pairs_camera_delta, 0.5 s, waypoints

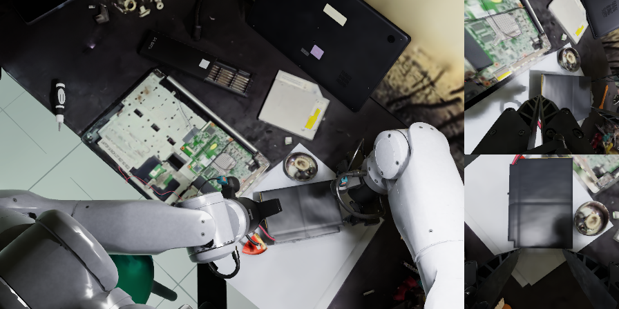R 219 94 1081, -26 37 89, -17 -93 34, 67. L 56 117 1069, 37 1 93, 89 -31 -35, 0. Camera 1102, 0 -32 -95

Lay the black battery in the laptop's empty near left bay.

R: position x=-54 y=-30 z=-1 rotation rx=+1.3 ry=-1.4 rz=+13.5 grip=+1 | L: position x=-25 y=-64 z=+6 rotation rx=+1.3 ry=+6.2 rz=+11.9
